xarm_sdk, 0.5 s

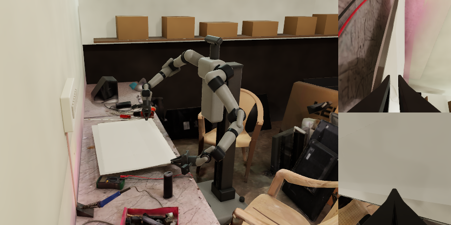R 381 -250 93, 16 48 -86, -29 -81 -51, 0. L 408 382 83, 80 -57 -17, 13 -10 99, 10. Camera 897 1709 880, -31 -89 -34, -94 33 0
right.set_servo_cartesian([380.8, -250.1, 92.9, -149.5, 0.9, -19.4])
right.set_gripper_position(0)
left.set_servo_cartesian([407.7, 381.9, 82.9, 99.5, 0.0, 54.6])
left.set_gripper_position(97)

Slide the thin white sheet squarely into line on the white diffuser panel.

right.set_servo_cartesian([381.1, -252.1, 93.5, -149.4, 0.6, -19.7])
left.set_servo_cartesian([395.4, 371.4, 82.4, 99.8, 0.3, 53.8])
left.set_gripper_position(0)
